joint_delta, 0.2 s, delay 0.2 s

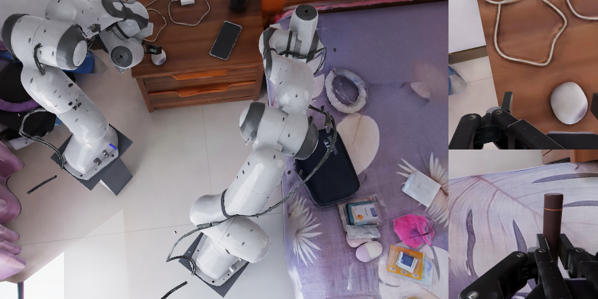R joints 4 42 18 -88 -15 128 79, 673 -92 526, 0 -1 -100, 81 58 0, 19. L joints -9 -6 26 -161 132 167 37, 380 391 529, 48 29 -83, 50 -87 -1, 88. Camera -189 -431 2303, 23 18 -96, 61 -79 0

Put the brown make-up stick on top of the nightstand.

R520469529465492494429481 L617366538426532534631501
